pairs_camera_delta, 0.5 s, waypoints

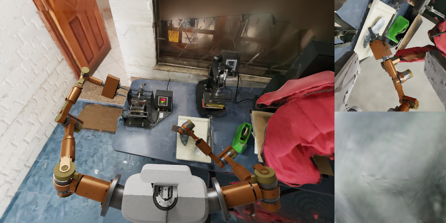R 130 146 1354, 15 8 99, 95 26 -17, 68. L -301 -136 1250, 90 34 27, 43 -81 -41, 41. Camera 1265, 1 -56 -83

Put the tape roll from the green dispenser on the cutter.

R: position x=+1 y=-8 z=-13 grip=+1 | L: position x=+0 y=+0 z=+0 grip=+1
